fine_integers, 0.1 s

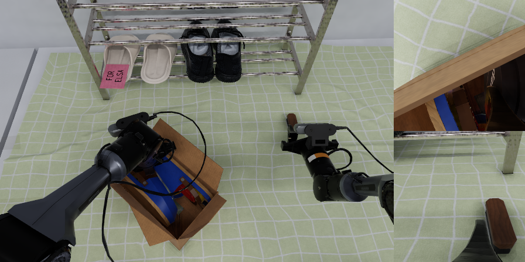R 458 -257 71, 93 0 -37, 0 -100 0, 55. L 356 168 96, 28 11 -95, 35 -94 -1, 23. Camera 6 50 777, 54 -2 -84, -3 -100 0
45831,-25705,7095,-25957,34,-17646,5459,35603,16808,9605,-29978,-5404,-4604,2306

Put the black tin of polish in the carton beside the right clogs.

45831,-25708,7095,-25958,36,-17645,5342,35625,16901,8817,-29913,-5381,-4387,0
